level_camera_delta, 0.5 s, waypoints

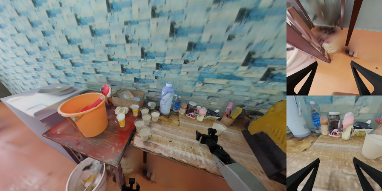R 498 595 438, 18 23 96, 98 0 -19, 88. L -102 958 228, -10 61 79, 99 14 2, 90. Base. Camera 657, 0 48 88, 100 0 0

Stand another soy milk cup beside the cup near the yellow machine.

R322496565501448500502 L500500500 B500500500
